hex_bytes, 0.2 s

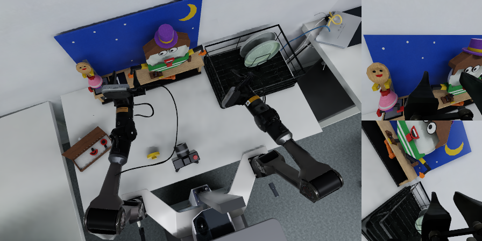R 194 798 410, -43 26 86, 32 -85 41, 36. L -201 720 379, -7 3 100, 100 2 7, 64. Camera 1080, 0 96 28, 100 0 0

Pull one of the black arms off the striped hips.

83D7EA9077B5833646A656AE84B83C95F8758F65E3
